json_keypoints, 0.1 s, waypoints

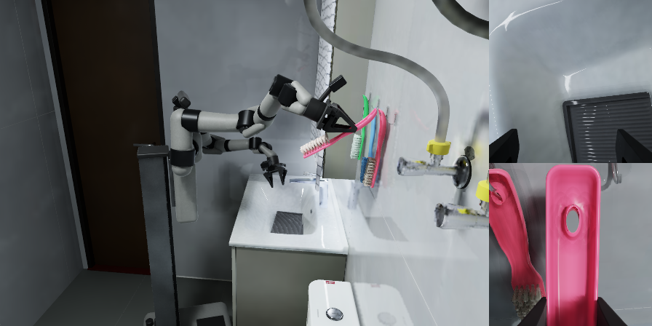R 457 -635 606, 85 -36 -40, -40 -92 -3, 26. L 465 22 161, 5 -55 -83, -76 52 -38, 54. Base. Camera -33 -1502 851, 20 92 -34, 98 -22 0
{"right": {"points": [355.0, -592.0, 653.4, 465.6, -613.9, 606.5, 447.4, -655.7, 605.3]}, "left": {"points": [459.7, 87.8, 260.8, 437.0, 41.3, 146.3, 493.7, 2.7, 174.9]}, "base": [0.0, 0.0, 0.000]}

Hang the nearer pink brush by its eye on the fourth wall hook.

{"right": {"points": [362.6, -600.6, 674.6, 471.2, -628.7, 630.9, 464.6, -647.6, 631.2]}, "left": {"points": [460.6, 88.6, 260.6, 437.1, 42.0, 146.2, 493.9, 2.5, 175.2]}, "base": [0.1, 0.3, 0.000]}
